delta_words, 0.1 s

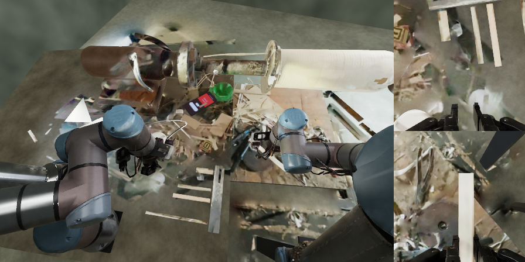R 266 802 295, 0 100 0, -71 0 -71, 21. L -191 633 208, 0 100 0, -29 0 -96, 23. Camera 1053, -7 88 47, 100 8 0

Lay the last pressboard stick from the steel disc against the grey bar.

R left 43 up 99 near 51 ccw 8 close 21 L left 112 up 15 away 45 cw 4
